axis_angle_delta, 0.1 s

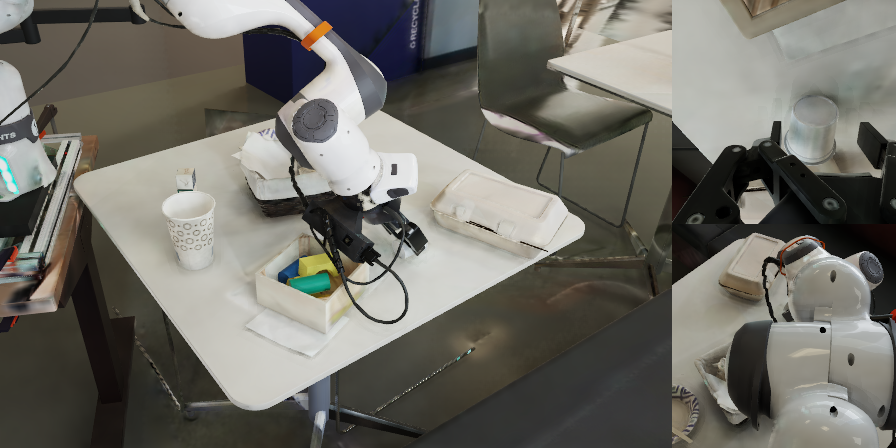R 711 -306 30, 50 26 -82, -43 90 3, 70. Camera 428 -1177 684, 15 81 -57, 99 -17 1

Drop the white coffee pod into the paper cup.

position: 0.5 -0.5 -0.5; rotation: -0.79 -0.46 -0.41 1.4; gripper: 7.0
